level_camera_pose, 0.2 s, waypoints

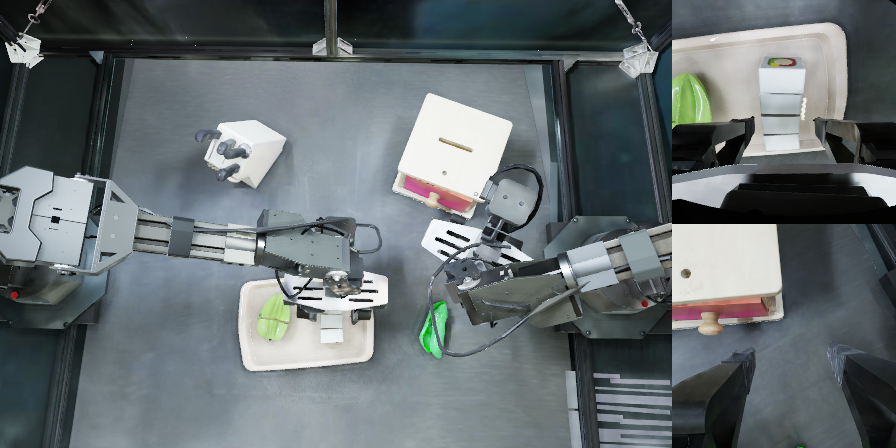R 212 756 188, 27 77 58, 91 0 -42, 47. L -9 842 65, -1 98 -21, 100 1 -3, 54. Camera 894, -1 97 25, 100 1 0
R553689297527577558591500458047 L498711266499598479600501497054

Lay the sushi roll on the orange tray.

R553689297527577558591500458046 L494696269500598478600499497054
